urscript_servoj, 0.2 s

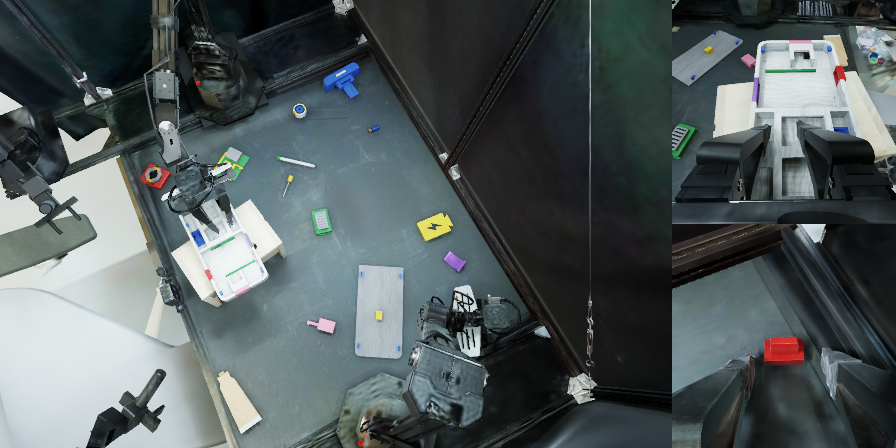R joints -47 14 56 83 -51 -24, 326 -385 13, 75 -35 -57, -41 -91 1, 39. L joints -30 -6 37 72 28 -91, -133 53 163, 4 -82 -58, -100 -5 1, 23. Camera -40 -298 1037, 13 27 -95, 90 -44 0
servoj([-0.8214, 0.2371, 0.9856, 1.4557, -0.8836, -0.4267]) # right
rq_move(86) # right
servoj([-0.5300, -0.1098, 0.6520, 1.2480, 0.4851, -1.5806]) # left
rq_move(157) # left

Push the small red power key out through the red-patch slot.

servoj([-0.8232, 0.2395, 0.9763, 1.4593, -0.8800, -0.4289]) # right
rq_move(91) # right
servoj([-0.5321, -0.1066, 0.6570, 1.2553, 0.4883, -1.5884]) # left
rq_move(162) # left
